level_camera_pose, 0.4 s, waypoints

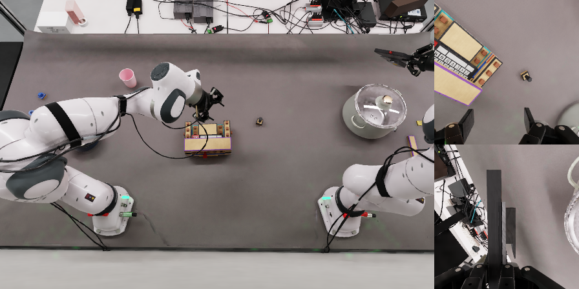R 824 923 736, -25 68 69, -36 59 -72, 15. L -10 943 488, 49 87 6, 61 -38 70, 69. Camera 1214, -1 94 34, 100 1 0
R706731434475568569464559428015 L497736372549587506561462570069

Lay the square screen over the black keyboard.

R688727435471573562453545424000 L505732376556583501570451552068
